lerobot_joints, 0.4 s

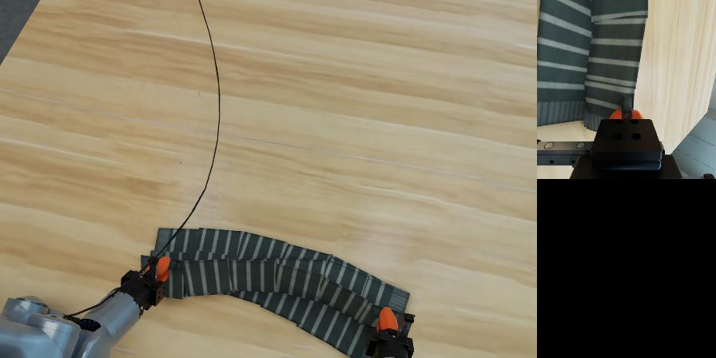R joints 94 102 -44 38 -45 9, 158 -190 83, 71 -3 -71, 70 -3 71, 12. L joints -91 90 -22 9 46 9, 170 220 64, 70 -17 -69, 70 -2 71, 13. Camera 28 -7 918, 38 8 -92, 20 -98 0
{"right_j1.pos": 94.2, "right_j2.pos": 102.0, "right_j3.pos": -43.5, "right_j4.pos": 38.4, "right_j5.pos": -45.2, "right_j6.pos": 9.3, "right_grip.pos": 13, "left_j1.pos": -90.5, "left_j2.pos": 90.2, "left_j3.pos": -21.6, "left_j4.pos": 9.4, "left_j5.pos": 45.9, "left_j6.pos": 8.9, "left_grip.pos": 14}

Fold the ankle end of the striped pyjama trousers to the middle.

{"right_j1.pos": 95.2, "right_j2.pos": 104.0, "right_j3.pos": -42.0, "right_j4.pos": 35.8, "right_j5.pos": -45.1, "right_j6.pos": 10.6, "right_grip.pos": 0, "left_j1.pos": -91.8, "left_j2.pos": 91.7, "left_j3.pos": -20.8, "left_j4.pos": 8.2, "left_j5.pos": 46.2, "left_j6.pos": 7.2, "left_grip.pos": 1}
